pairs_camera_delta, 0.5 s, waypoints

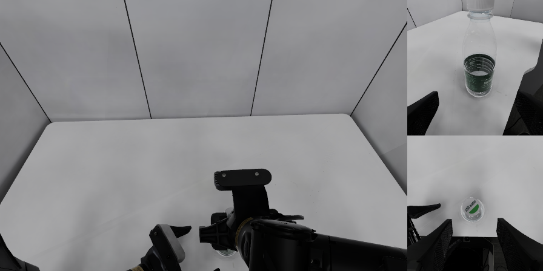R 64 158 424, -3 21 98, 100 -6 4, 57. L -12 254 514, 74 -7 67, 57 60 -56, 99. Camera 636, 0 -69 -73

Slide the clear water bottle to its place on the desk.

R: position x=-2 y=-4 z=+1 rotation rx=+0.8 ry=+0.2 rz=-0.1 grip=-1 | L: position x=+70 y=-3 z=+58 rotation rx=+2.3 ry=+3.5 rz=-2.3
